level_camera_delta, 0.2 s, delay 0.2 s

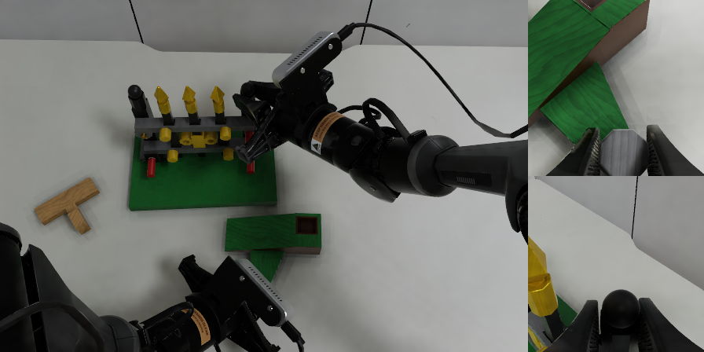R -20 541 407, -69 32 65, 68 -3 73, 20. L -7 666 179, 55 65 52, 69 0 -72, 24. Camera 700, 0 89 47, 100 0 0

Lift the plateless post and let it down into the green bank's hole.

R500488506496499500488 L444472537502494501488
